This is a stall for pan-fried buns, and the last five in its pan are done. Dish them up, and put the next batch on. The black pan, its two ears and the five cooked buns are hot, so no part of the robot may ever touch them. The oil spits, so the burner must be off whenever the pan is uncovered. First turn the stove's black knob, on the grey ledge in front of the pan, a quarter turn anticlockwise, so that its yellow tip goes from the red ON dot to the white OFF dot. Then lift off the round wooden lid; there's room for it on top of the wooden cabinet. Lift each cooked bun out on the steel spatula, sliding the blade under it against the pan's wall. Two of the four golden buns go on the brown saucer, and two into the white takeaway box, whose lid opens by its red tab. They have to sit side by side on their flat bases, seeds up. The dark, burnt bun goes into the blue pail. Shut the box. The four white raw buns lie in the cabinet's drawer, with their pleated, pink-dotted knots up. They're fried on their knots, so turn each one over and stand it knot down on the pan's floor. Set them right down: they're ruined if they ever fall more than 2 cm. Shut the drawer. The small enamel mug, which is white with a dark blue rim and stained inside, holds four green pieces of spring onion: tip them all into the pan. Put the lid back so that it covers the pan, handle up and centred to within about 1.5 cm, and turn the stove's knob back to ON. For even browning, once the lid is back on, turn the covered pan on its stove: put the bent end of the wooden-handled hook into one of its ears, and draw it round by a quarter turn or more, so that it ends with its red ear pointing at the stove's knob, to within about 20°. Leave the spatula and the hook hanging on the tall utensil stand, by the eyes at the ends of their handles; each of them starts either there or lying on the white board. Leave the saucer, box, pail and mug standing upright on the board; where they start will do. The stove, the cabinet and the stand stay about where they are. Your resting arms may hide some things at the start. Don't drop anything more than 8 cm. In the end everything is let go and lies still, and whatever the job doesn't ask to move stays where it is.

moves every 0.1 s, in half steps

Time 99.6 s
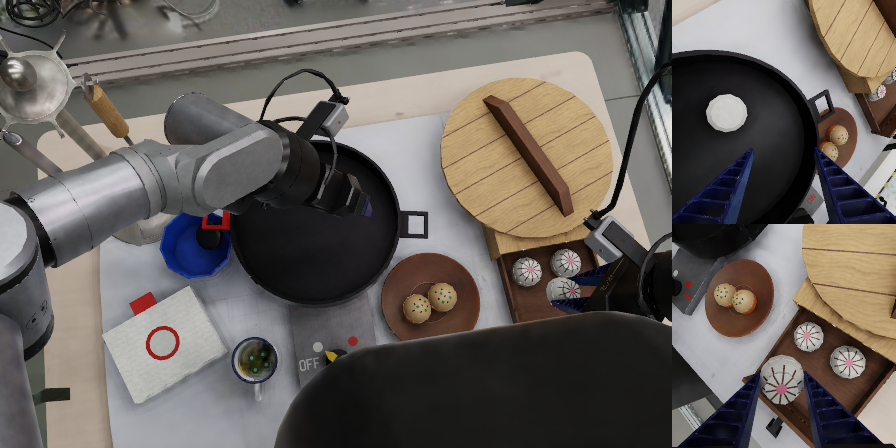C575 R577711282445582514563531571044e633611226 L505706311551586506582455464062e433613265

R450476504493516533490 L519490475473478484500
R450478504496514532490 L519490475471478484500
R450478504496514532490 L519490475471478484500
R450478504493514533490e476552468 L519490475473478484500
R450476504493514533490e472556468 L519490475473478482500
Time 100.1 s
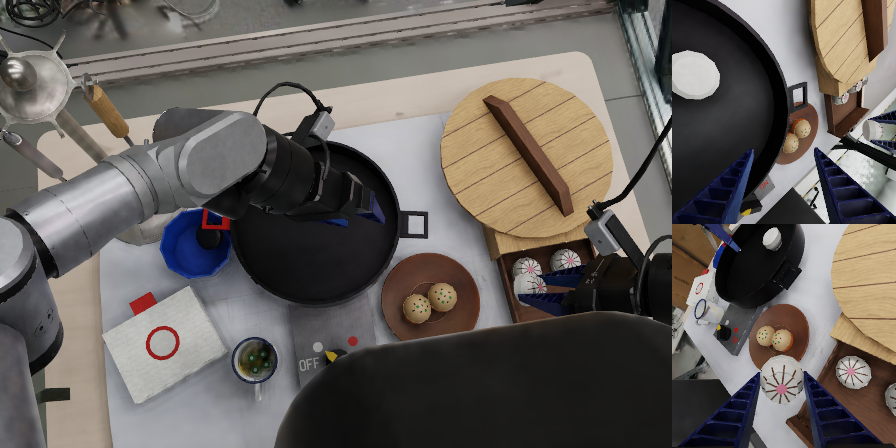C575 R563705283424563517558554561044e629621220 L510703304562578496578438495062e432618263

R450474506493516533490 L517488475473478482500
R450476504494516531490 L515490479473478484500
R448478504494514531490 L515488479473478484500
R449476502493514533490e455554470 L517490479473478484500
R448476504495514534490e450558467 L515490479473478484500
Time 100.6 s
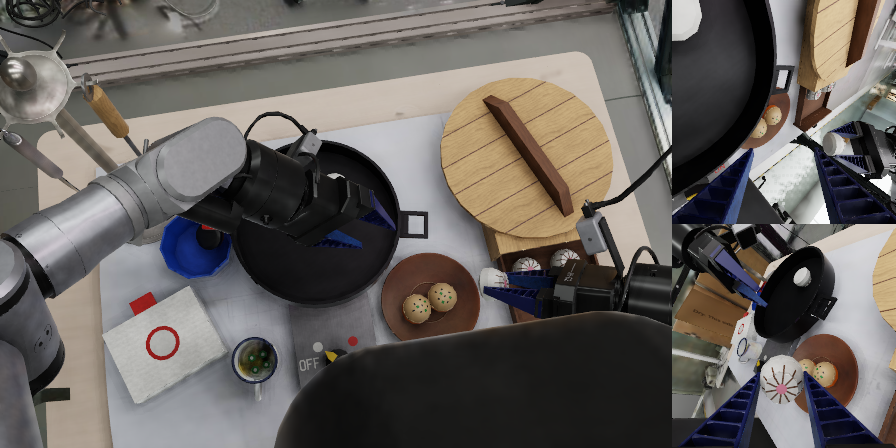C575 R549698283411539525546573551044e620634213 L514700299574567492566430526062e430623259

R450476506495516534490 L515488479473478482500
R452476504493516533490 L513488478473478482500
R450478504493514533490 L515488477471478482500
R447478501493514533490e436546475 L517488479473478482500
R451478502494514531490e430544473 L514488480475480485500
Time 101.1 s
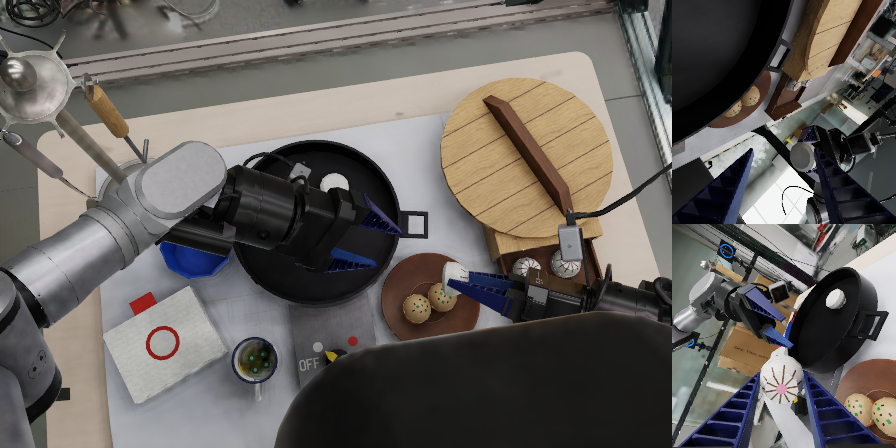C575 R535692284407512535527587541044e607645208 L517697294585553493547432555062e427628254

R473486505496510518490 L511492488484488491500
R485492503498506512490 L511492488484486489500
R481490502497506514490 L516488483477480485500
R485494501498504510490e465518491 L515488477473478482500
R496498501e471514492 L514486480475480483500
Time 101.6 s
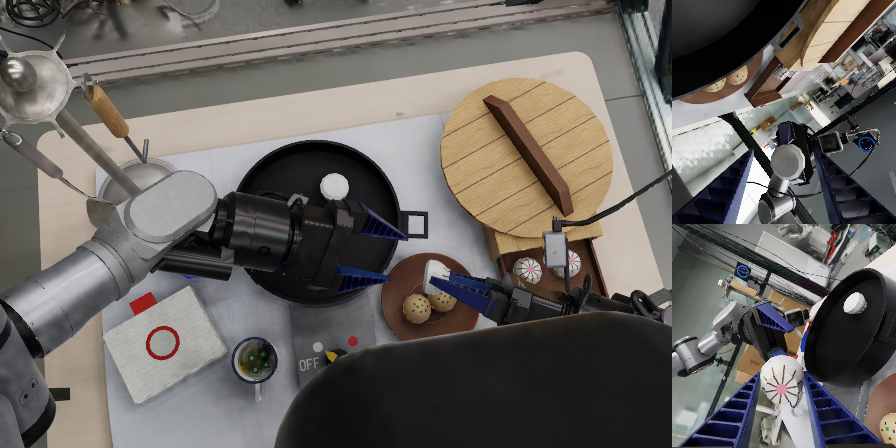C575 R530690284408503539519591538044e598649205 L520695290591541498529440575062e424633248

R505500505 L509492486484486491500
R504500503 L508494489487490491500
L508492489487490491500
L509494487486490491500
Re487506495 L510490490487490491500
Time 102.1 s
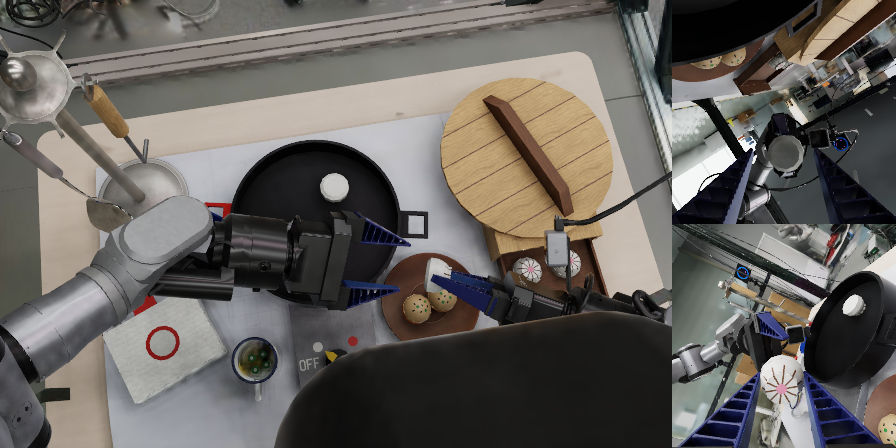C575 R530690284408503540519590538044e597650205 L522693287594534502517449584062e422636243

Re485506495 L508492491487488491500
L508492489487488491500
L506496493491494494500
L503496496
hold
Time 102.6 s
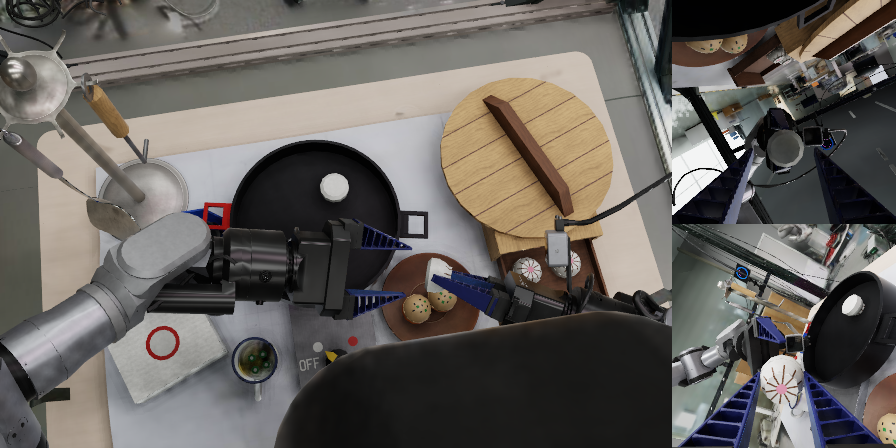C575 R530690285408503540519590538044e595651204 L523693285595530505510454588062e421637240

hold
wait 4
L513498498
L523498497
L541496490
L553494489
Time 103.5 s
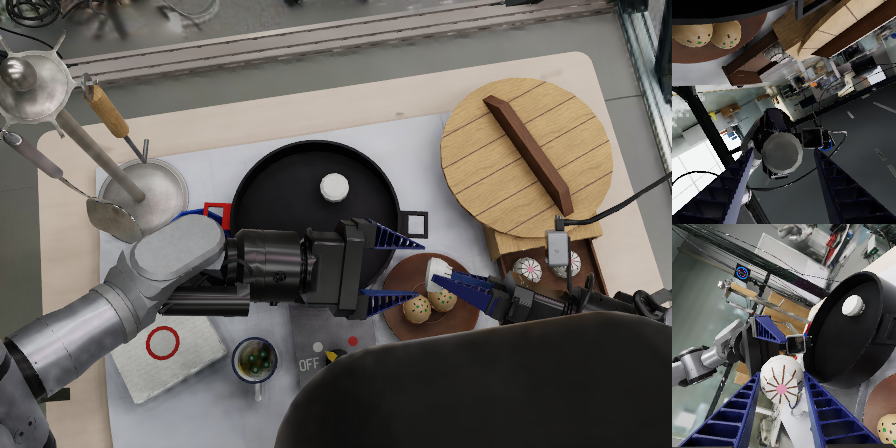C575 R530690285408503540519590538044e595651204 L529692285595530506509454589062e423638241

L548492487
L533496490
L513502495502500500460
L505500497502500500460
L500502498500500502460
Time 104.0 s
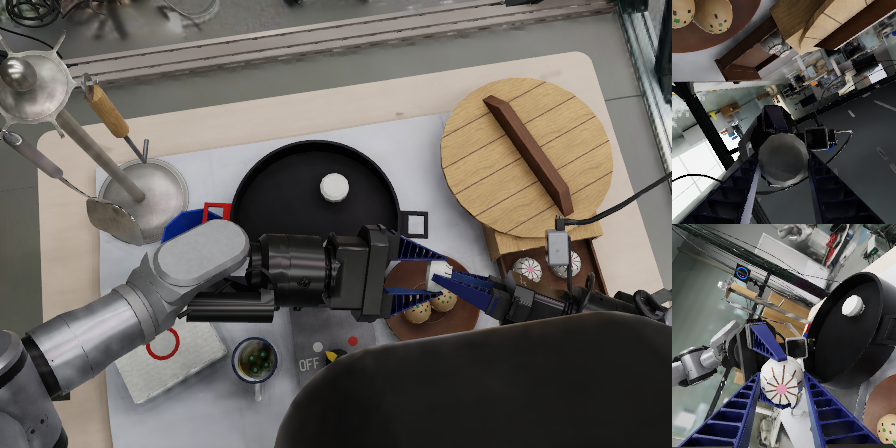C575 R531690285408503540519590538044e595651204 L534691284595530506509454588045e425639242

L500502500500500502460
L498502500500500500460
L498502500500500500460
hold
hold
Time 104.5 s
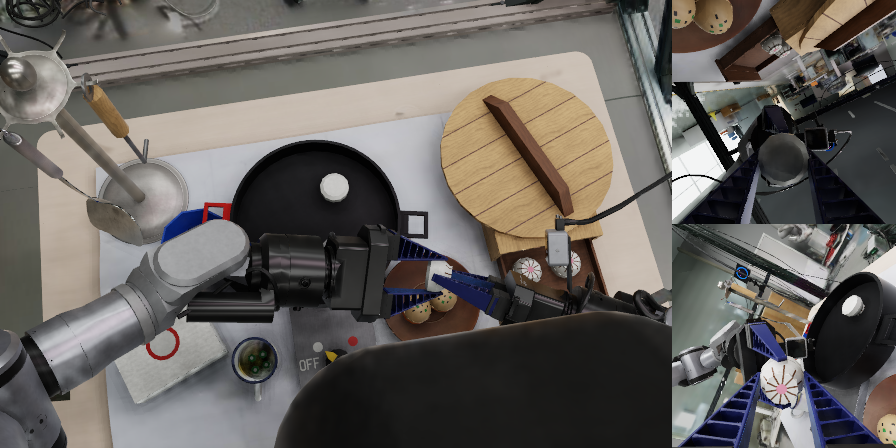C575 R530690285408503540519590538044e595651204 L534691284595530506509454588045e425639242

R500500498500500500514
R500500498500500500512
R500500500500500500510
hold
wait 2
R523498497 L492500500
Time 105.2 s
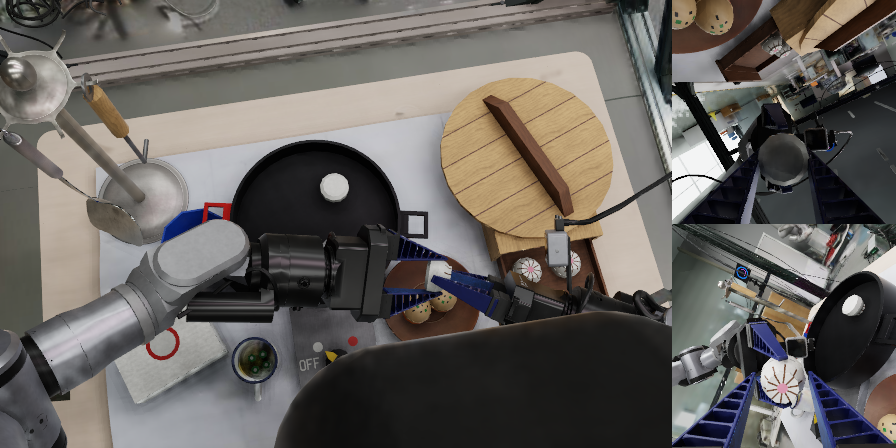C575 R531689284408502540519590538055e596650204 L534691284595530506509454588045e425639242

R547494491 L481502502
R564504495500498490500 L466508505507504504490
R562512496502496480500e522488501 L460512508513508507490
R550518504504492470500e520490504 L459516512522512511490
R537520508506490469500 L461518510528516514490
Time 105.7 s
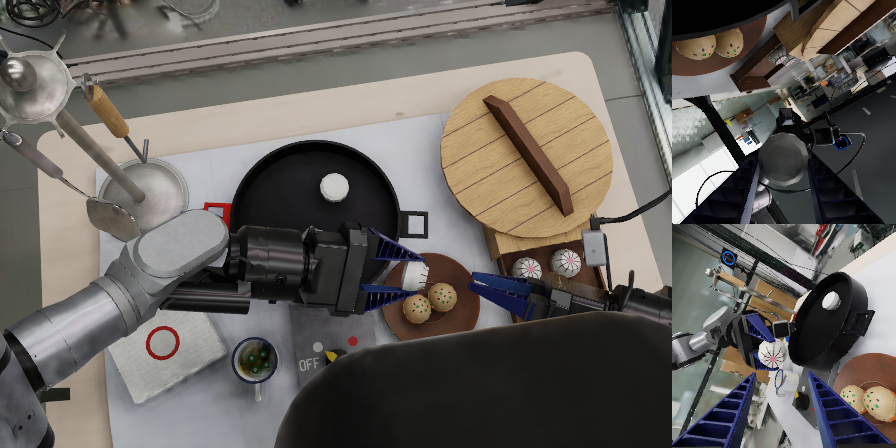C575 R543692283408516535530586541055e601647205 L526694284594535502518445582045e422636243

R533522511509488467500 L463518509530518514490
R531524510507488465500 L463520509532518515490
R530522512507490465500 L464522507532518515490
R529522510509488465500 L462522506529518516490
R529524508507488467500 L464520507529520516490
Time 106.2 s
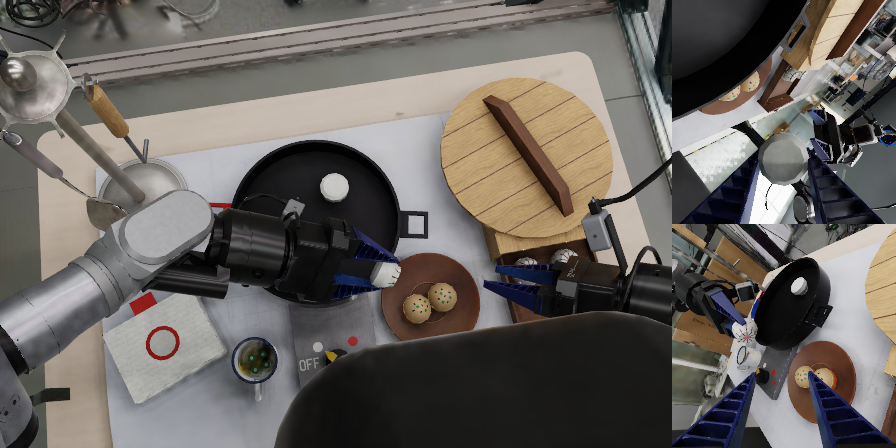C575 R551699286414542528550570550055e609643208 L517699286588547498539429559045e420632245

R529522508507488467500 L464518507532520515490
R529522510507488465500 L464520507532518515490
R529522510507488465500 L464520505529518516490
R529522510509488467500e516490513 L466518505530520514490e490476510
R529522508509488467500e512492513 L466518505530520514490
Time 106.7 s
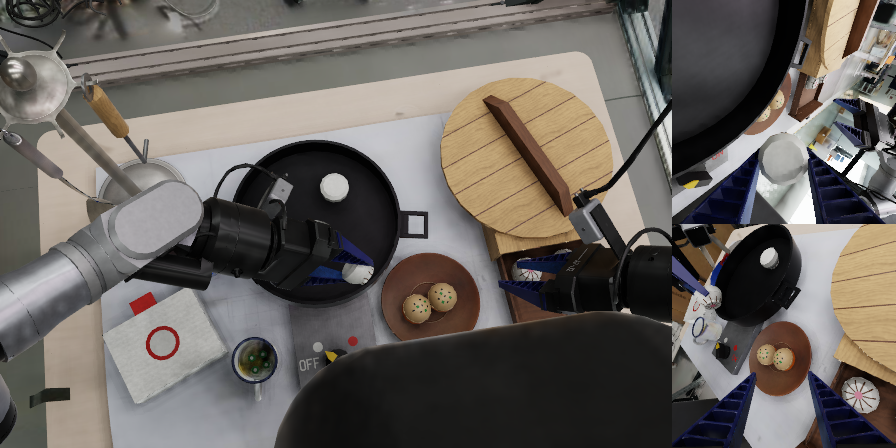C575 R559705288428566523563549560055e615639212 L508704288581559498557423530045e418627247

R529520508507488467500 L464520507529518516490
R529520510507488467500 L468516508529518516490
R528520512507488467500 L469514512529518516490
R529522510507488467500 L470512516529516518490
R529520510507486467500 L471510523529514520490
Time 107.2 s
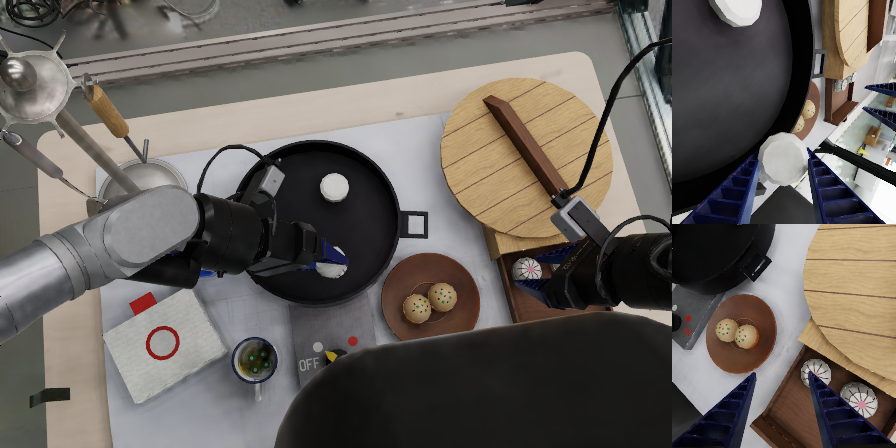C575 R568711290449584521568525569055e618637216 L499709291570571504571430500045e415621249

R527522508507486467500 L472508525528514522490
R527522510507488467500 L476506530526512524490
R527522508507488467500 L475504534525512526490
R521514508505490475500 L477502540525510526490
R513510505504492482500 L477502542525508528490
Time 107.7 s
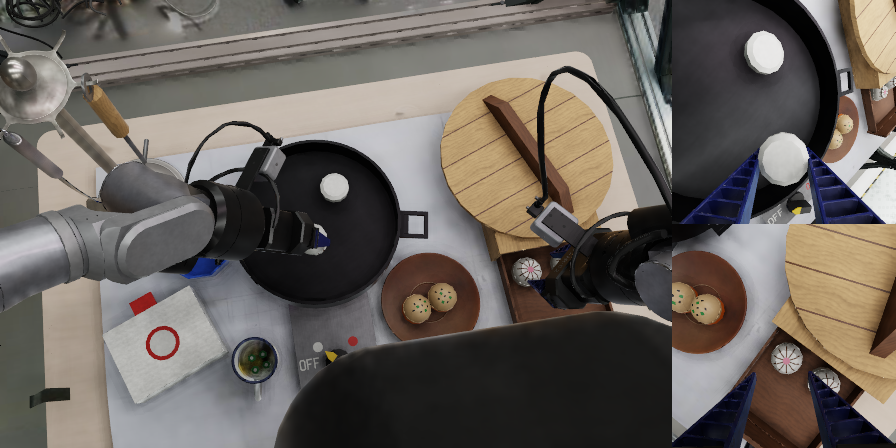C575 R574717292471593521565503576055e618637220 L491711301552584517585451480045e417612255

R507506504502496490500 L479500545525508530490
L484498546525508530490
L484498548525508530490
L485498542521508525490
L491498525513504515490e498528491
